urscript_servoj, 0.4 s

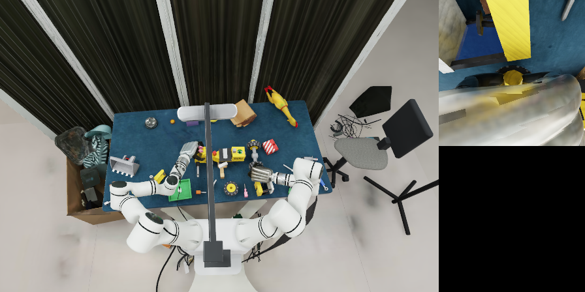R joints 51 -87 -43 -63 -98 91 -47, 346 -222 54, 51 2 -86, 2 100 4, 24, tips -6 92 120, -20 114 148, -18 82 83, -33 77 73, -53 77 67. L joints -42 -98 -32 -98 25 49 47, 440 58 100, 2 -69 -72, 100 2 1, 45, tips -4 88 141, 13 129 162, 19 77 104, 39 77 99, 54 76 80. Camera -154 7 1356, 45 -3 -89, -6 -100 0
servoj([0.8894, -1.5193, -0.7516, -1.0927, -1.7038, 1.5901, -0.8158]) # right
rq_move(194) # right
set_thumb([-0.006, 0.092, 0.120]) # right
set_index([-0.020, 0.114, 0.148]) # right
set_middle([-0.018, 0.082, 0.083]) # right
set_ring([-0.033, 0.077, 0.073]) # right
set_little([-0.053, 0.077, 0.067]) # right
servoj([-0.7284, -1.7096, -0.5509, -1.7081, 0.4405, 0.8636, 0.8238]) # left
rq_move(142) # left
set_thumb([-0.004, 0.088, 0.141]) # left
set_index([0.013, 0.129, 0.162]) # left
set_middle([0.019, 0.077, 0.104]) # left
set_ring([0.039, 0.077, 0.099]) # left
set_little([0.054, 0.076, 0.080]) # left

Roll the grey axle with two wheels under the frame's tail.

servoj([0.8963, -1.5347, -0.7409, -1.0961, -1.6939, 1.5766, -0.8263]) # right
rq_move(255) # right
rq_move(255) # left
set_thumb([-0.004, 0.088, 0.142]) # left
set_index([0.013, 0.128, 0.162]) # left
